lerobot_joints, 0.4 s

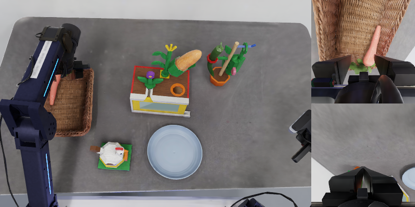R joints -40 68 78 -76 -18 -82, 225 -420 237, 47 0 -88, -64 69 -34, 0. L joints -5 130 127 -82 -19 -20, 459 313 110, 6 31 -95, -28 92 28, 49. Camera 11 10 865, 43 -3 -90, 0 -100 4
{"right_j1.pos": -40.4, "right_j2.pos": 68.2, "right_j3.pos": 77.8, "right_j4.pos": -75.7, "right_j5.pos": -18.4, "right_j6.pos": -82.5, "right_grip.pos": 0, "left_j1.pos": -5.1, "left_j2.pos": 130.2, "left_j3.pos": 127.2, "left_j4.pos": -82.3, "left_j5.pos": -19.0, "left_j6.pos": -20.3, "left_grip.pos": 57}

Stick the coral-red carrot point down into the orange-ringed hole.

{"right_j1.pos": -40.4, "right_j2.pos": 68.2, "right_j3.pos": 77.8, "right_j4.pos": -75.7, "right_j5.pos": -18.4, "right_j6.pos": -82.5, "right_grip.pos": 0, "left_j1.pos": -4.6, "left_j2.pos": 137.3, "left_j3.pos": 131.4, "left_j4.pos": -75.9, "left_j5.pos": -30.8, "left_j6.pos": -5.0, "left_grip.pos": 58}
